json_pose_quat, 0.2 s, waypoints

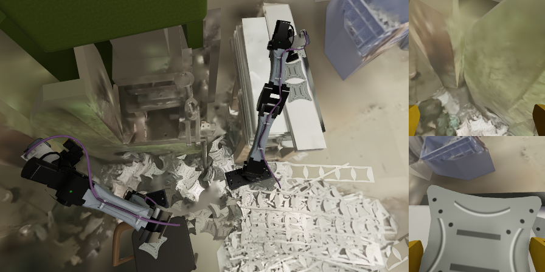R 528 -631 851, 24 -81 -54, -93 -3 -37, 85. L 211 433 1016, 73 45 -50, 52 -85 -1, 93. Camera -92 -11 1748, 30 -8 -95, -26 -97 0
{"right": {"position": [0.528, -0.631, 0.851], "rotation": [0.194, 0.567, -0.670, 0.439], "gripper": 0.085}, "left": {"position": [0.211, 0.433, 1.016], "rotation": [0.138, -0.835, -0.234, -0.478], "gripper": 0.093}}

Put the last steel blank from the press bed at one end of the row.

{"right": {"position": [0.546, -0.633, 0.851], "rotation": [0.160, 0.563, -0.664, 0.465], "gripper": 0.072}, "left": {"rotation": [0.138, -0.835, -0.233, -0.479]}}
